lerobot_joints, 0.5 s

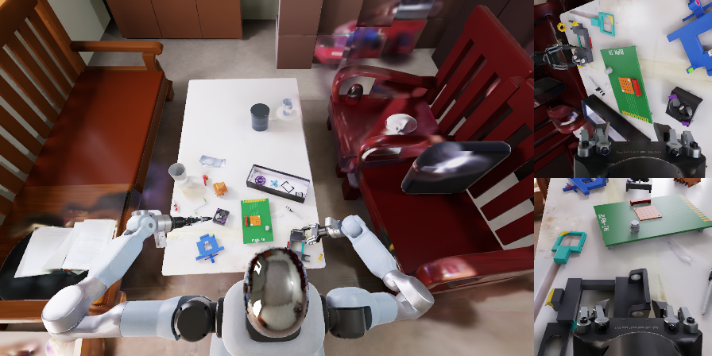R joints -44 34 -6 91 19 -9 -57, 412 -177 30, 13 70 -71, 98 -19 -1, 60. L joints 131 1 -81 -103 68 -40 -22, 432 268 210, 36 -72 -60, 21 69 -69, 62. Camera -90 32 1383, 53 -3 -85, -3 -100 2
{"right_j1.pos": -43.8, "right_j2.pos": 33.6, "right_j3.pos": -5.5, "right_j4.pos": 90.5, "right_j5.pos": 18.6, "right_j6.pos": -9.4, "right_j7.pos": -56.7, "right_grip.pos": 58, "left_j1.pos": 130.7, "left_j2.pos": 0.6, "left_j3.pos": -80.8, "left_j4.pos": -102.5, "left_j5.pos": 67.7, "left_j6.pos": -40.4, "left_j7.pos": -22.0, "left_grip.pos": 60}

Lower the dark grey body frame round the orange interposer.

{"right_j1.pos": -43.6, "right_j2.pos": 35.2, "right_j3.pos": -6.4, "right_j4.pos": 89.9, "right_j5.pos": 17.5, "right_j6.pos": -9.8, "right_j7.pos": -55.9, "right_grip.pos": 54, "left_j1.pos": 130.7, "left_j2.pos": 0.6, "left_j3.pos": -80.8, "left_j4.pos": -102.5, "left_j5.pos": 67.7, "left_j6.pos": -40.4, "left_j7.pos": -22.0, "left_grip.pos": 60}
